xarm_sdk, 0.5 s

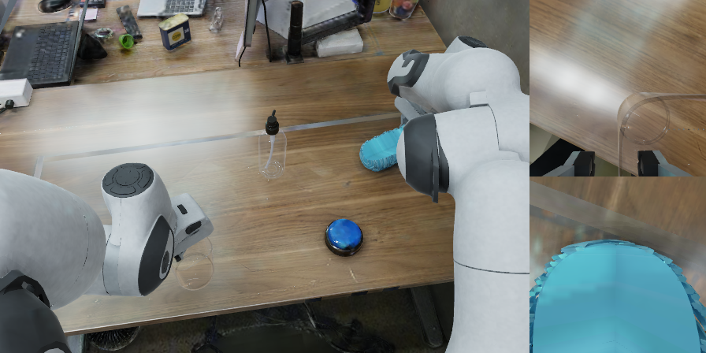R 656 -465 38, -6 18 -98, -95 -31 0, 77. L 368 160 120, 1 0 -100, 45 -89 1, 30. Camera 5 27 880, 57 -9 -82, -15 -99 0
right.set_servo_cartesian([656.2, -464.5, 37.8, -179.9, 10.9, -71.8])
right.set_gripper_position(842)
left.set_servo_cartesian([367.5, 160.4, 119.9, 179.4, -0.5, 26.9])
left.set_gripper_position(328)

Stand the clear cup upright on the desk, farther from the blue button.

right.set_servo_cartesian([655.6, -464.6, 37.3, -179.9, 10.9, -71.8])
right.set_gripper_position(846)
left.set_servo_cartesian([371.5, 160.0, 114.9, 179.8, -0.2, 26.3])
left.set_gripper_position(47)
